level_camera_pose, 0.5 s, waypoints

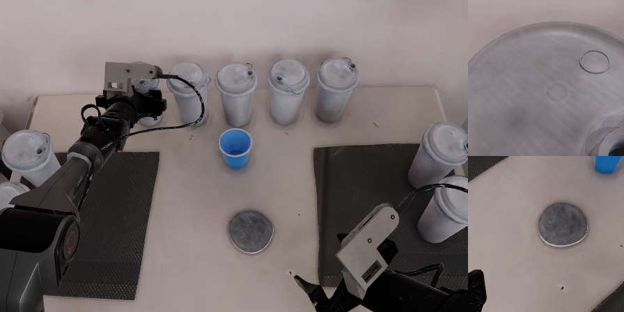R 116 644 200, -51 65 56, 74 0 68, 93. L -229 753 616, 9 57 82, 99 0 -11, 74. Camera 848, -3 86 52, 100 3 0
R529661300449565556574500568093 L443688404509557582599500489074

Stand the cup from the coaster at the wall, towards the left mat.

R529661300449565556574500568094 L442689404508557582600500490070
